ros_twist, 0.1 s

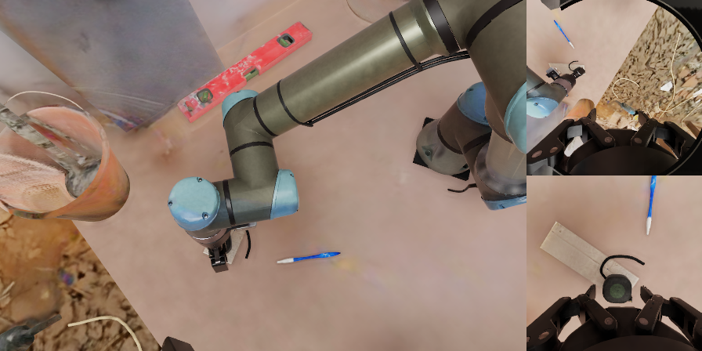R 437 132 44, 0 0 -100, -56 83 0, 88. L 375 374 419, 47 2 -88, -2 100 2, 87. Camera 277 245 877, 14 -33 -93, -93 -37 -1

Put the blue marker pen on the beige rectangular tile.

right_twist: {linear: {x: -0.028, y: -0.005, z: 0.098}, angular: {x: 0.00, y: 0.00, z: 0.00}}
right_gripper: {position: 0.088}
left_twist: {linear: {x: 0.000, y: 0.000, z: 0.000}, angular: {x: 0.00, y: 0.00, z: 0.00}}
left_gripper: {position: 0.087}
